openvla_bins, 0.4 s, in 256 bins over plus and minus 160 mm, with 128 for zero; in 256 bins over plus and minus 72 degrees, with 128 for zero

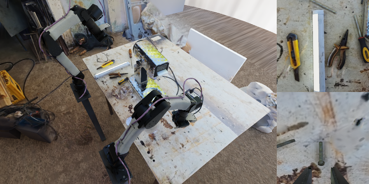R 239 204 875, 0 65 76, 24 74 -63, 18. L -235 -362 1005, 38 37 85, 55 65 -53, 90. Camera 841, 0 -65 -76

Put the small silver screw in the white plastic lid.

128 138 139 128 128 128 54 128 128 128 128 128 128 255
